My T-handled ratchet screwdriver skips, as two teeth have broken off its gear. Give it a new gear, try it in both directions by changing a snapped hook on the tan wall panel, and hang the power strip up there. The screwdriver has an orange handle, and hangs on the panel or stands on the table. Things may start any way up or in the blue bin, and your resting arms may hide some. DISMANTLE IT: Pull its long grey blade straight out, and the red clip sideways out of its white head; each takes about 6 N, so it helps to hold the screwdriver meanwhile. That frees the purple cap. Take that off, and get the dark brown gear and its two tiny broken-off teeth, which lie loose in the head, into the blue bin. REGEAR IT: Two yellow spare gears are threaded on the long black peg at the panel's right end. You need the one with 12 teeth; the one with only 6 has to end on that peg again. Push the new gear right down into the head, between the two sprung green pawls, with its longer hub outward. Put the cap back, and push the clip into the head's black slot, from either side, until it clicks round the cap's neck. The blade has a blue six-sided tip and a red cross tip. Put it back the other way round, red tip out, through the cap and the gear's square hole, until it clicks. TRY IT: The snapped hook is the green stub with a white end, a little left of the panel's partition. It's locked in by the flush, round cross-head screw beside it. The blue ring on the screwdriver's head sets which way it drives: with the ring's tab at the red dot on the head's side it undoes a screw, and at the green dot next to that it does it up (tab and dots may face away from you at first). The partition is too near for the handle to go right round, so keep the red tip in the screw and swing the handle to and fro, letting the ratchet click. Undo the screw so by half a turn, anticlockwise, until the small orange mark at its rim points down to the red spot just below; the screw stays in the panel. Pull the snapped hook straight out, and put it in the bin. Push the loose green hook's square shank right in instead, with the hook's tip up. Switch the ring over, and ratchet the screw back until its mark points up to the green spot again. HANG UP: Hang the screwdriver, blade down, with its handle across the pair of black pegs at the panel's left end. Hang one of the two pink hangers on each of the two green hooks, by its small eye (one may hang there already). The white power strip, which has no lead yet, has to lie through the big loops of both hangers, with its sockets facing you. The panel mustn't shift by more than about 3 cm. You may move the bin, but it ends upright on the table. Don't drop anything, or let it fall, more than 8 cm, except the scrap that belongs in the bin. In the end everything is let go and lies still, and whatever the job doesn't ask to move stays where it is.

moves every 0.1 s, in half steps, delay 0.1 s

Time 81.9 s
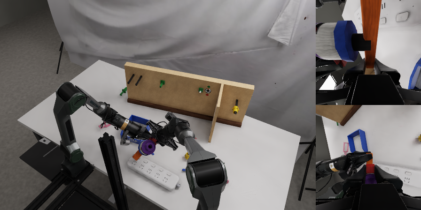C544 R497713417462584540571554455023 L494727425585548478467581549022

R509492512 L498502492
R508492514 L496502491502506501490
R510492515505502499490 L496504491
R510492515505502499490 L497504489
R510490515505504499490 L497502489
R510490515505504499490 L497502489502506501490
R510490515505504499490 L497502489
R508490514505504499490 L496502491
R508490514504502500490 L498502492
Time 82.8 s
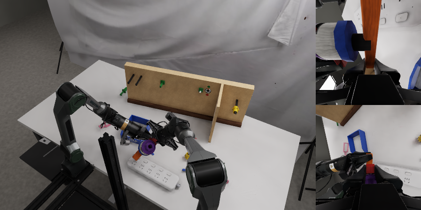C544 R497713417463584540571553454023 L494727425585549478467580549022

R506492513 L498502492
R504492509 L500500493
R498496503 L500500496
R492496498
R492496498
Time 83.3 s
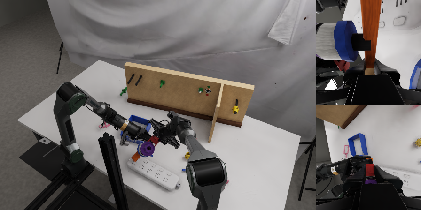C544 R499712419464583542571554455023 L493728424583549476468580551022

R492498498
R494498499
R496498500
R496498500
R496498500
R496498500
R497498498
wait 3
R505498508 L502496508498496499490
R512496514 L505494515498492499490
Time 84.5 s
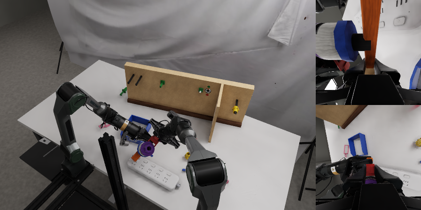C544 R499712420464583542572554455023 L493728424584549476468580551022

R517496522497500501490 L505494515498492499490
R522496525495500501490 L503496511
R528496531 L501498505
R533494534
R529496529
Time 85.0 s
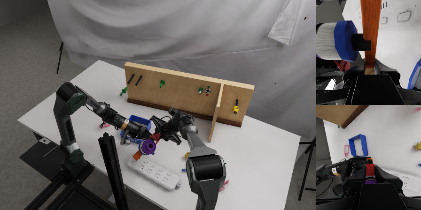C544 R502711424462584539572553456023 L494727426585548479466581547022

R527498525
R524498522
R524498522
R524498519
R523500516
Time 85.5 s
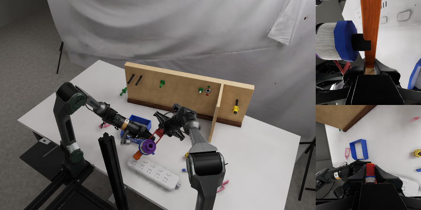C544 R505709429462583541571555456023 L494727425585548478467581549022

R522506511 L500500504
R525516505492498498490 L500498512
R523522497491496495490 L501498510
R518524490490496494490 L501498510
R515528483489496496490 L500498507
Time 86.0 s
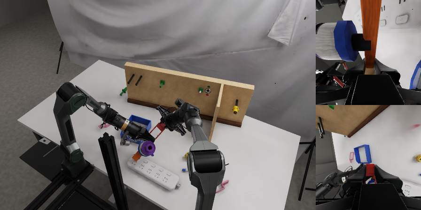C544 R506706433461581544569558456023 L494727424584549477467580550022

R513528482489496496490 L500498507
R513528482489496496490 L501498505
R513528482490496494490 L501498503
R512526484490496494490
R510520487493496496490
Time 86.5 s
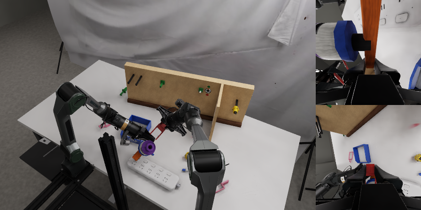C544 R507707432461582542569556455023 L494727425584549478467580550022

R508514491495498497490
R505508496
hold
hold
hold
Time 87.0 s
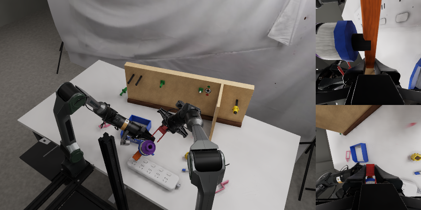C544 R508709431462584540571554455023 L494727425585549478467580549022

hold
R517506503495510501490
R535512504492520502490
R557524499483540506490
R571534491477554507490
R578542484474564508490
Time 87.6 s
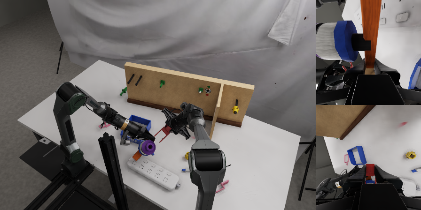C544 R515713430467586538561550438023 L494727425585549478467580549022

R580542483474568508490
R581538486477570507490
R583536487477570507490
R583538487477570507490
R583540487477570507490
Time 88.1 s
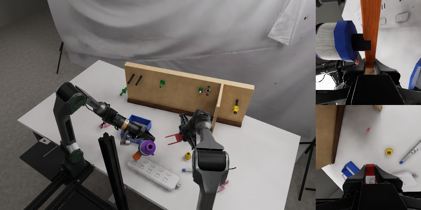C544 R531722426480592532521536409023 L494727425585549478467580549022

R582544484474570508490
R581544481474570508490
R579544477472570509490
R579542477472568509490
R580540480474568508490
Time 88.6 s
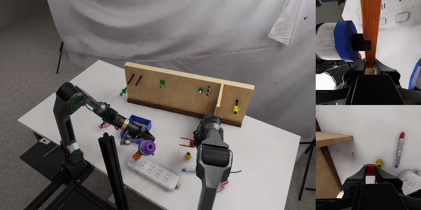C544 R546731422489597523477520405023 L494727425585549478467580549022

R580538480474568508490
R575538484475564506490
R568540485477560507490
R547548491484542504490
R526556495492524502490
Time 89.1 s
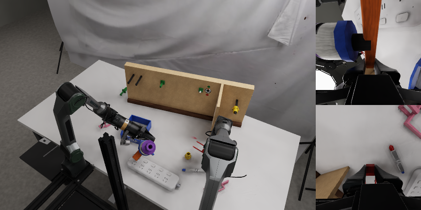C544 R562741418491599508435500424023 L494727425585549478467580549022

R511548502497510501490
R506538506
R505522508
R504510505
R502504504
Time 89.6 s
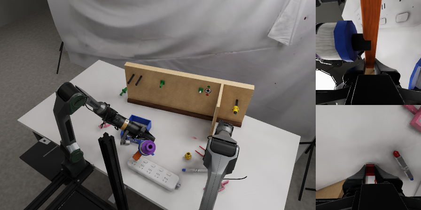C544 R563748417491599505432498427023 L494727425585549478467580549022

hold
hold
R501502503503502499523
R499502502503502499523
R500500500500502500517
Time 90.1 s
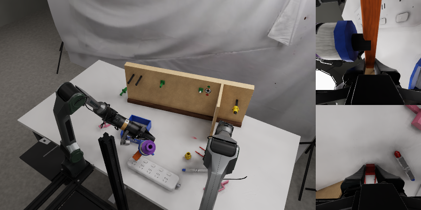C544 R563749417491599506432499427043 L494727425585549478467580549022

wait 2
R501498503
R501498503
R503468502
R505440499
R512426491507488488500
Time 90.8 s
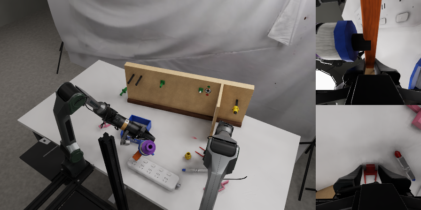C544 R564747418491599506431499427045 L494727425585549478467580549022

R519424484512476477500
R523440477514460464511
R524458475517450456511
R516466484519442453505
R511466493522438452500
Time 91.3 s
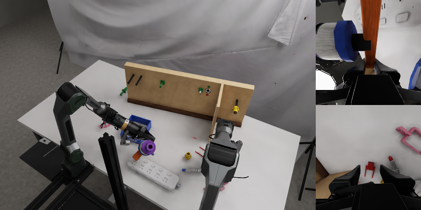C544 R568735413509598516451519415055 L494727425585549478467580549022

R505462503522436452500
R501460510521436454500
R492454521521434454500
R485452526520434456500
R475450530521432457500
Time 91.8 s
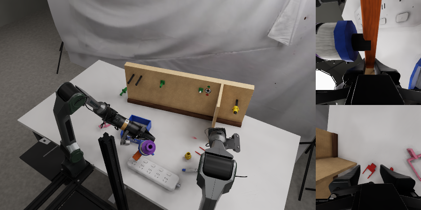C544 R568728414526589538499539408055 L494727425585549478467580549022

R468448530521432457500
R459448529521432457500
R450448528520432456500
R441448525519432457500
R434450521520432458500
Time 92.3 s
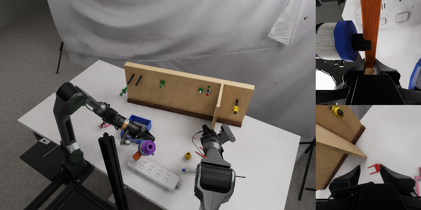C544 R561719419526575561549544425055 L494727425585549478467580549022

R426452514520430458500
R420454508519430460500
R413456501521430461500
R407458496521430461500
R403464486523430462500
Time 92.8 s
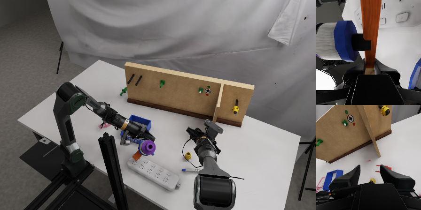C544 R546711420510561579586535462055 L494727425585549478467580549022

R398468479523430462500
R395474472523430465500
R393476468523430465500
R394480462522428467500
R394482460522428467500
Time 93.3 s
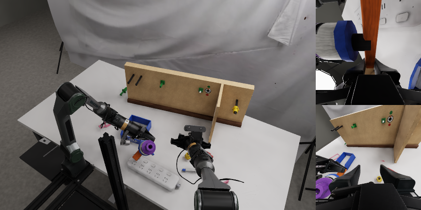C544 R527707415484550585598516510055 L494727425585549478467580549022

R393486452523428469500
R392490447523426469500
R394494443524426472500
R397496438524426472500
R409500438521434477500
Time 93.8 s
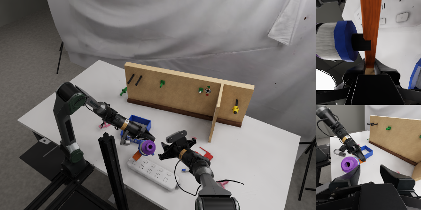C544 R507706406452545576582493556055 L494727425585549478467580549022

R423502442519442481500
R449500460512462488500
R472498476507478492500
R487500487504490498500
R491498492
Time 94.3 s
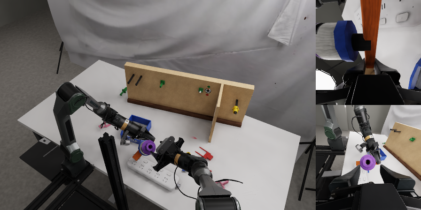C544 R499706400439544565566483573055 L494727425585549478467580549022

R492496493
R494498494
R494498494
R495498497
hold
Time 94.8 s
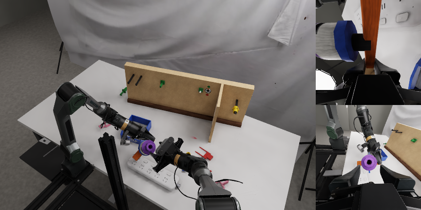C544 R498706399437544564564482575055 L494727425585549478467580549022

hold
hold
hold
hold
hold
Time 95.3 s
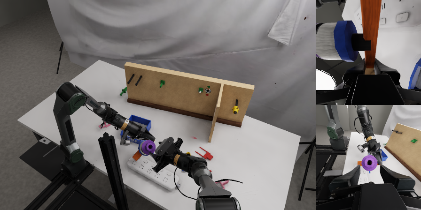C544 R498706399437544565564482574055 L494727425585549478467580549022

R486508512
R473518526
R465528539
R466530549501504498500
R479520539502506497500
R493510524
